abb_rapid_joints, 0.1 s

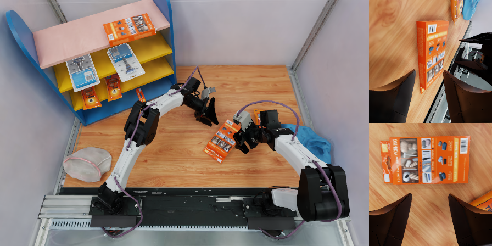R joints 5 72 37 -22 -29 -37, 265 -215 75, 41 53 -75, 78 -62 -2, 71. L joints -33 145 118 -35 53 -21, 370 -100 59, -20 -82 -54, -32 -46 83, 52. Camera -159 2 961, 50 3 -86, 1 -100 -3
T_ROB_R: MoveAbsJ [5.4,72.0,36.6,-22.4,-28.7,-36.7], vmax, fine, tool0;
T_ROB_R: g_MoveTo 71.0;
T_ROB_L: MoveAbsJ [-32.7,145.1,118.5,-35.5,53.1,-20.6], vmax, fine, tool0;
T_ROB_L: g_MoveTo 51.7;

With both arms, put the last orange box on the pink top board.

T_ROB_R: g_MoveTo 70.2;
T_ROB_L: MoveAbsJ [-32.8,144.5,118.3,-36.9,54.8,-20.3], vmax, fine, tool0;
T_ROB_L: g_MoveTo 52.1;
